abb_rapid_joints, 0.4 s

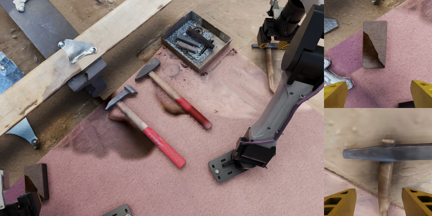R joints -43 124 97 -70 1 -15, 276 -494 51, -11 7 -99, -48 -88 -1, 50. L joints 55 63 52 -70 19 63, 152 350 149, 36 -7 -93, -18 -98 0, 68. Camera 49 13 801, 24 -12 -96, -43 -90 0
T_ROB_R: MoveAbsJ [-43.0,124.0,97.0,-70.2,1.1,-14.6], vmax, fine, tool0;
T_ROB_R: g_MoveTo 50.0;
T_ROB_L: MoveAbsJ [54.6,62.5,51.6,-70.1,19.3,63.1], vmax, fine, tool0;
T_ROB_L: g_MoveTo 68.0;

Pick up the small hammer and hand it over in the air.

T_ROB_R: MoveAbsJ [-43.2,124.9,96.9,-71.9,2.4,-14.1], vmax, fine, tool0;
T_ROB_L: g_MoveTo 69.2;
